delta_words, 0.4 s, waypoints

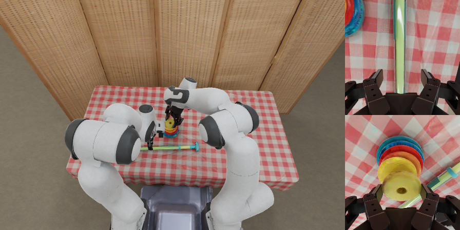R -2 1090 695, -33 90 -27, 61 -1 -79, 64. L -119 1111 558, 0 100 -7, 5 -7 -100, 65. Camera 1198, 1 82 57, 100 -1 0

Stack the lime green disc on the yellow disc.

R left 1 down 14 away 3 tipaway 0 close 11 L left 1 down 1 tipaway 0 open 1
